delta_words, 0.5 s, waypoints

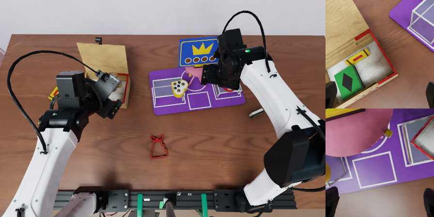R 198 633 344, -6 96 28, 99 9 -12, 84. L -175 597 276, 25 74 63, 81 20 -56, 88. Camera 793, 1 94 35, 100 -1 0

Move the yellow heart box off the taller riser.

R left 88 up 4 near 22 tipaway 14 ccw 35 tipright 2 open 1 L left 70 down 97 away 63 tipnear 19 ccw 28 tipright 4 open 1
